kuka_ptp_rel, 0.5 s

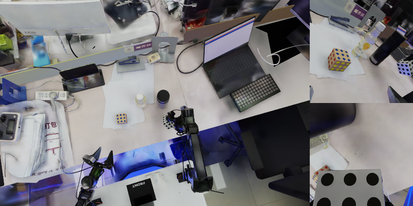R joints -8 83 66 -52 -26 52, 330 -282 137, 38 38 -85, -73 -44 -52, 57. L joints -36 55 14 33 1 -32, 274 106 168, 79 -59 -16, -43 -72 55, 88. Camera 206 -150 1444, 19 -6 -98, -29 -96 0

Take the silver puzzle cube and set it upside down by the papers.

R: PTP_REL {A1 6.87, A2 -0.86, A3 -2.01, A4 4.33, A5 -9.39, A6 13.48}
R: GRIP(16.1)
L: PTP_REL {A1 -2.07, A2 12.94, A3 4.41, A4 10.90, A5 6.70, A6 -5.77}
